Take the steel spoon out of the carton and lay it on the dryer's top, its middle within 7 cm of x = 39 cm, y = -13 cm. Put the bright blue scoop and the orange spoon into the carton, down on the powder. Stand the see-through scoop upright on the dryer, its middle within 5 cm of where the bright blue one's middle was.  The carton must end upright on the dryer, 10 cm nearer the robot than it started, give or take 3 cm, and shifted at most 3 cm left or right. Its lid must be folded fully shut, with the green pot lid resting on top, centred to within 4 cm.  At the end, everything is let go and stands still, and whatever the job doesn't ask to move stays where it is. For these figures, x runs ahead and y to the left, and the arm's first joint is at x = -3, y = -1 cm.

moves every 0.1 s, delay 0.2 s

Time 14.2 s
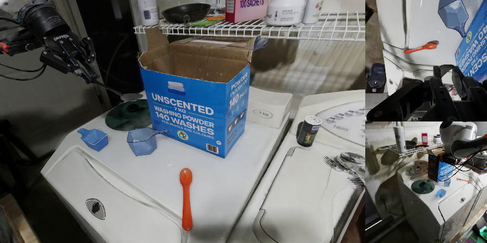C534 R440544364553581474546498589017e354464275

R493548495499496499490
R495550497499496499490
R495555497499497499490
R495549497499497499490
R494550497499497500490
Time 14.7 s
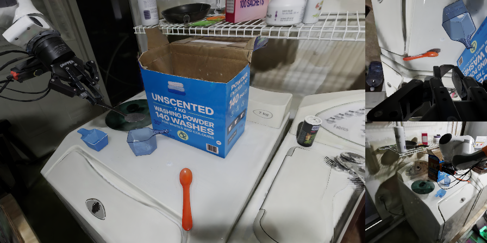C534 R439559363556578473545498589017e356463278

R494551497499497500490
R494556496499497500490
R494548496499497500490
R494550497499497501490
R495552499499497501490
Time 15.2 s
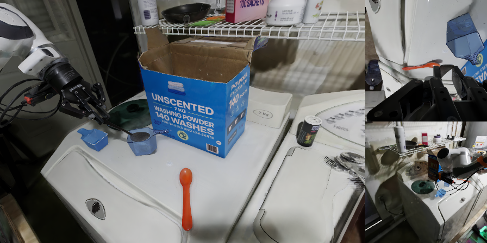C534 R439575362559576472545498589017e360462286

R495554500499497501490
R495549500499498502490
R495546501499498503490
R495540502500498503490
R496535504500497503490
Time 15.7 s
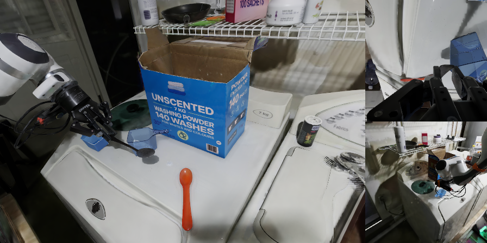C534 R439589362561574471545498589017e367461297

R496531504500497503490
R495527504500498503490
R495524503500498504490
R494521503500498504490
R494520502500497504490
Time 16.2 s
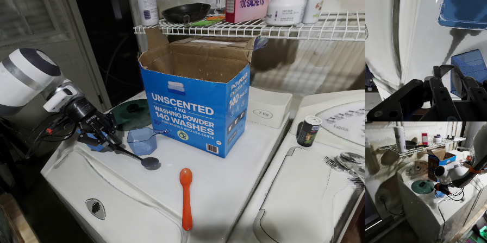C534 R440597363561574471545498589017e374462305

R494519501500497503490
R493519501500497503490
R492517500500498503490
R492514499500498504490
R492511499500498504490
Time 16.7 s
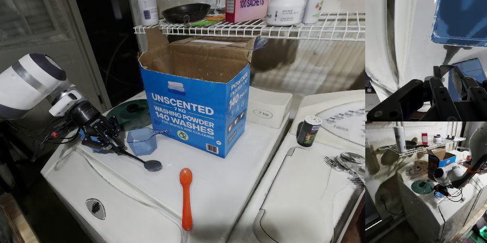C534 R441601365561574471545498589017e378463308

R492508498500497503490
R492507498500497503490
R492507497500497503490
R492507496500498503490
R494505495500498502490
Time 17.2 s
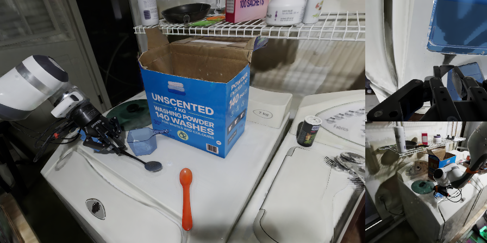C534 R441603365560574472545498590017e379464310

R496503496
R498501497
R499499498
R500498499
R500497499
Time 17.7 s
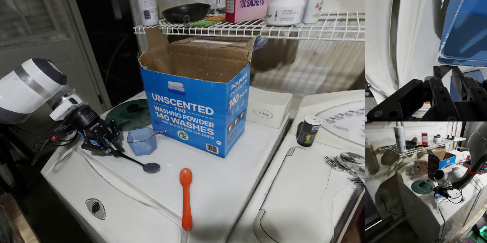C534 R439605365559576472543499590017e379464310

R500497499
R501497499
R501498499
R501498500
hold
hold
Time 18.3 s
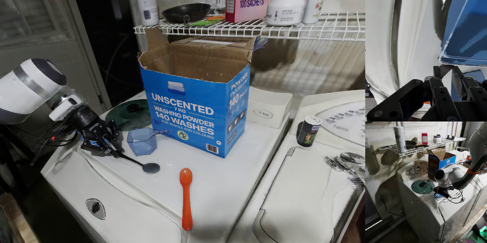C534 R439604364559576473543499590017e379464309

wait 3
R500500500499500500517
R500500500499500500517
R500500500500500500517
R500500500500500500508
hold
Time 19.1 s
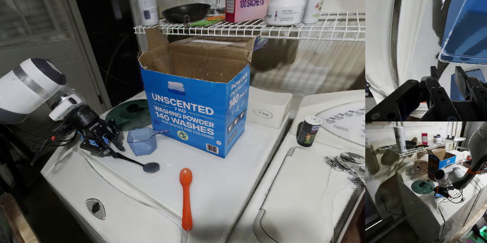C534 R439604364560576473543499590033e379463309

hold
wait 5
R496478500500498502500
R492457501500496503500
R498454501501489507500
R504458500502483509500
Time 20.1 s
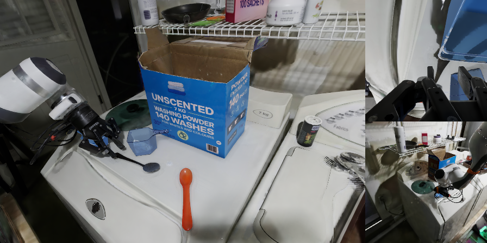C534 R439601365558577473542501591033e376463306

R510473496502479512500
R513486493502478514500
R515494494502477515500
R516498495502477516500
R517499496502477516500
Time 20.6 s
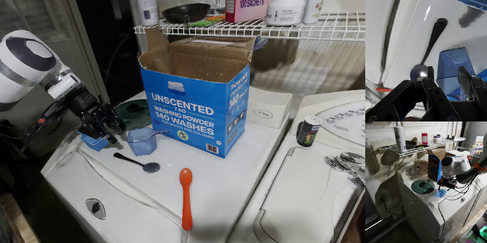C534 R443590366552585488518503598033e368461293

R518499497501477515500
R517499499501477515505
R516499501501476515505
R516499502501476515500
R518499504501476515500
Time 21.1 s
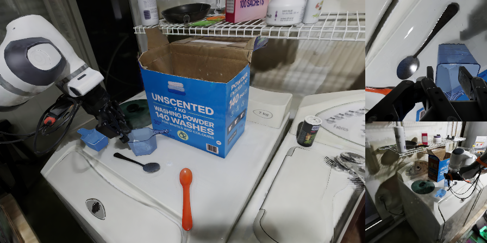C534 R451589364535593503487502599038e370461287

R519499505501476515500
R521500505500476515500
R521502504499477515500
R522502503498477515500
R522502504497478515500
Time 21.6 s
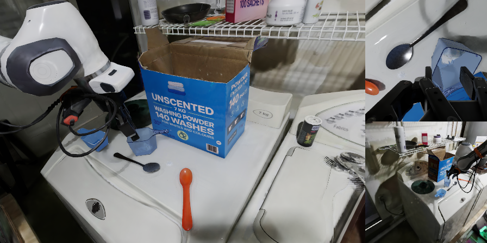C534 R457586364516598515458492590038e376462285

R521503504497480513500
R519503504497483511500
R514504504496489508500
R512505504496491507500
R511504503496491507500
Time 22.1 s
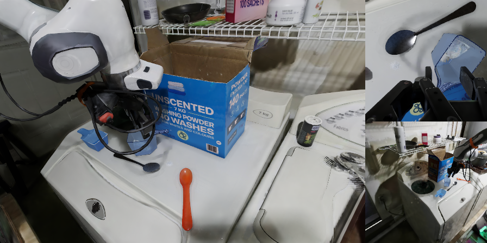C534 R463585364498598518439484577038e383462289

R512503503497491508500
R514503502497490508500
R513503502497492507500
R511504502496495505500
R508505502496498504500
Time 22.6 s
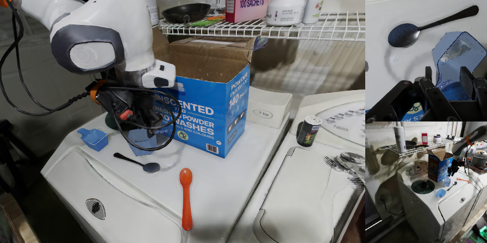C534 R466585364489598518431480569038e385463295

R505505502496500503500
R503505502497500503500
R503504501497501503500
R502504501497501503500
R503503501497501502500
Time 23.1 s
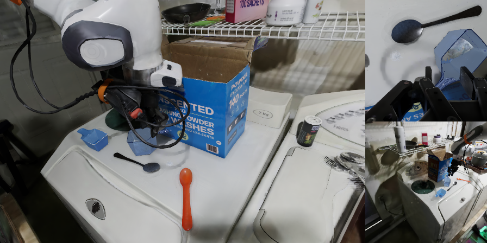C534 R467585364487598516429479567038e387463299

R503503501
R502502501
hold
hold
hold
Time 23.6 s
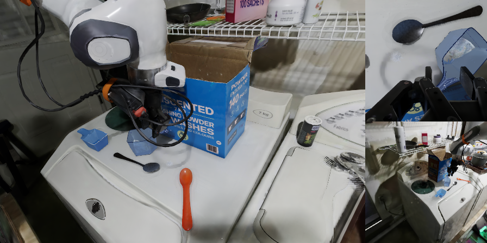C534 R468586365485598513429480568038e388464301

R498498499
R498498500
R498498500
R498498500
R498498500
R498498500
R498499500
R498499500
R498499500
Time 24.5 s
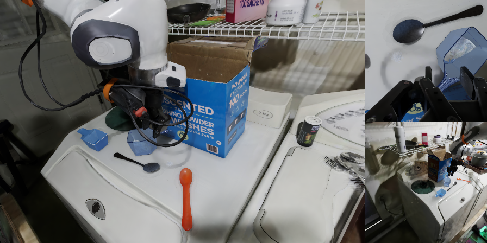C534 R468586365485598513430480569038e388464302

R498500499
R498501499
R498501499
R498501499
hold
hold
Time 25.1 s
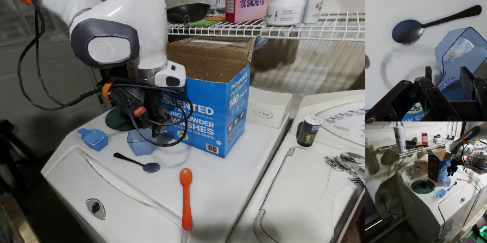C534 R468586365485598514430479569038e388464301

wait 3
R487499503500498499500
R472498506500496499500
R460497509500494499500
R454496510501494499500
R453495510502494498500
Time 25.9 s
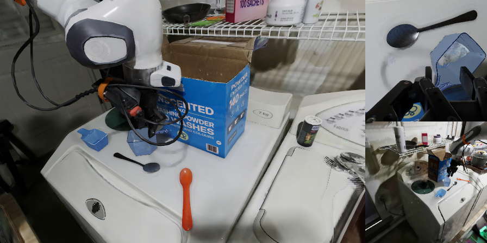C534 R461586366483598512428480567038e386463298

R454496509502494498500
R454498508502494498500
R454500508502494498500
R457501508502494498500
R469501506502496498500
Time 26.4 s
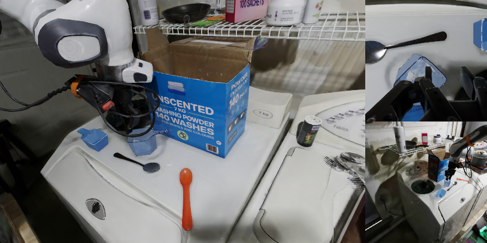C534 R443585370482598511423479560038e382462290

R475502505502496499500
R480502504501497499500
R482502504501497499500
R484502505
R487502505
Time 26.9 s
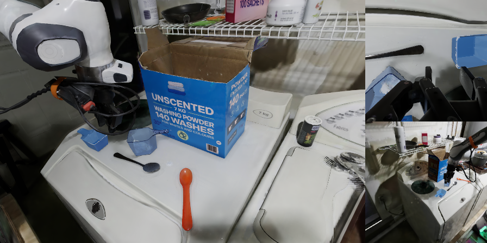C534 R432585372481598511420479555038e379462284

R490502504501499498500
R492502504
R493502504501499498500
R493502504
R494502504501499498500
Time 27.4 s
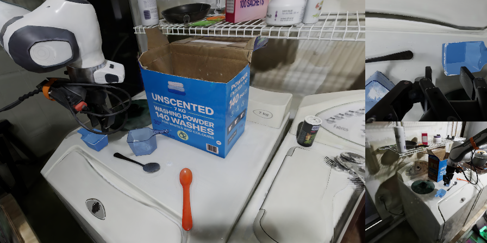C534 R426586373481598510418479554038e378462283

R496501503
R499501502
R501500502
R503500502
R503501502
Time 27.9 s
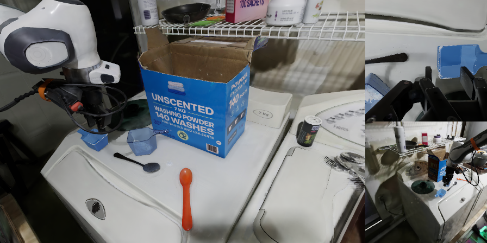C534 R424586373482598510418479553038e377462282

R503501502
R502501502
R501501501
hold
hold
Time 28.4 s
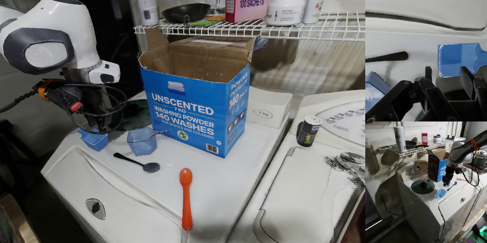C534 R425586374483598511418480553038e377462282

hold
R498515502
R496530504500499500500
R496533504
R495538505499499502495
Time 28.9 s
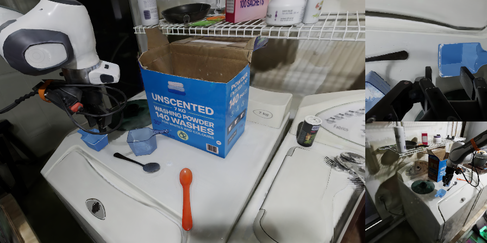C534 R424588374484598512417480553038e378462283

R497539505500499502495
R499534505
R501528503
R503520502
R503514502
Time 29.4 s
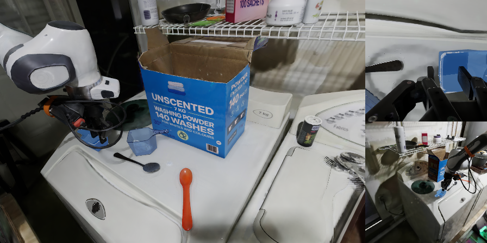C534 R421599375484598511418481553033e380462291

R504509502
R504507502
R504505501501498502467
R504505501501498502467
R504504501501498501470
